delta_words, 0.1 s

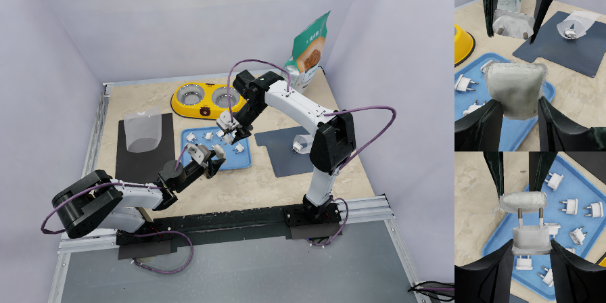R -3 699 443, -63 68 -38, -65 -20 73, 38. L -43 748 400, 74 2 68, 68 0 -74, 34. Camera 889, -2 87 49, 100 2 0

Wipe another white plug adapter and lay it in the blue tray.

R left 1 up 3 near 7 tipnear 2 tipleft 1 close 38 L right 0 tipaway 0 close 34
